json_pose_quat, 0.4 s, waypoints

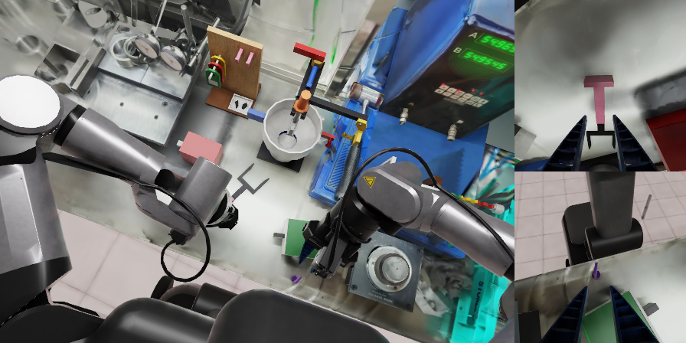R 211 -109 94, -61 18 -77, 26 97 3, 28. L 277 123 50, 12 -6 -99, 43 90 0, 34. Camera 159 44 882, 26 3 -96, 33 -94 6
{"right": {"position": [0.211, -0.109, 0.094], "rotation": [0.332, -0.119, -0.934, -0.056], "gripper": 0.028}, "left": {"position": [0.277, 0.123, 0.050], "rotation": [0.067, 0.220, 0.973, -0.015], "gripper": 0.034}}

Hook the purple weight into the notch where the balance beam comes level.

{"right": {"position": [0.199, -0.115, 0.098], "rotation": [0.373, -0.195, -0.903, -0.080]}, "left": {"position": [0.277, 0.124, 0.050], "rotation": [0.066, 0.220, 0.973, -0.015]}}
